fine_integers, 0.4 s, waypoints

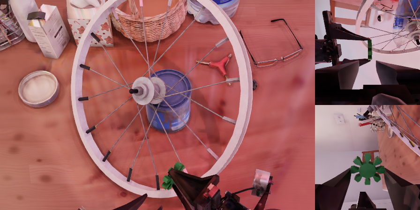R 212 -18 209, 66 75 -10, -6 -8 -99, 50. L 170 25 215, 76 -66 0, 65 75 -8, 31. Camera -7 -15 844, 50 4 -87, -1 -100 -5
21158,-1776,20877,-15921,5979,-5475,4995,16973,2531,21480,5012,15267,-6216,3064

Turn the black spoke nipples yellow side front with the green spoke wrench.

21059,-1775,21565,-15711,5888,-5398,732,16959,2537,21478,4996,15257,-6221,3040
